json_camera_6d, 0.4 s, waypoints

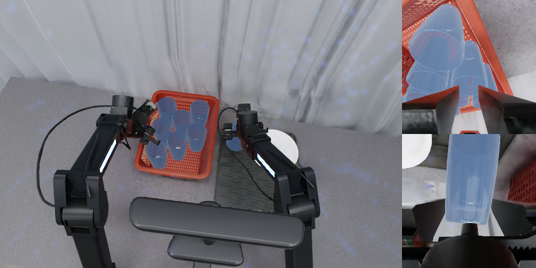R 148 -24 1099, -5 -24 97, -100 4 -4, 63. L -182 -6 999, 27 7 96, -81 -52 26, 24. Camera 1048, 2 -50 -87
{"right": {"position": [0.148, -0.024, 1.099], "rotation": [0.035, 0.971, 0.237, -0.998, 0.045, -0.039], "gripper": 0.063}, "left": {"position": [-0.182, -0.006, 0.999], "rotation": [-0.515, 0.853, 0.080, -0.814, -0.516, 0.265], "gripper": 0.024}}

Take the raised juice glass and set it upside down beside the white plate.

{"right": {"position": [0.145, -0.038, 1.096], "rotation": [0.019, 0.956, 0.292, -0.998, 0.037, -0.058], "gripper": 0.022}, "left": {"position": [-0.183, 0.016, 1.002], "rotation": [-0.516, 0.857, 0.001, -0.815, -0.491, 0.307], "gripper": 0.023}}
